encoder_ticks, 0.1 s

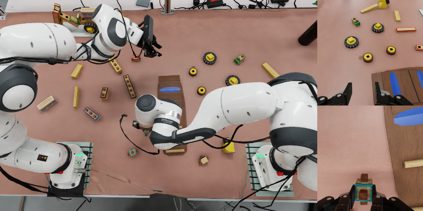R joints 64 32 13 -107 -3 141 83, 141 114 81, -7 7 -100, -12 -99 -6, 31. L joints -11 21 -26 -112 -50 146 95, 517 48 228, 0 -67 -74, -100 1 0, 44. Camera -49 27 1057, 31 3 -95, 0 -100 -3
2774,2411,2194,831,2015,3654,2992,31,1920,2282,1755,770,1483,3714,3127,44

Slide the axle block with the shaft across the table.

2818,2464,2165,908,1948,3596,2997,0,1920,2282,1755,770,1483,3714,3127,44
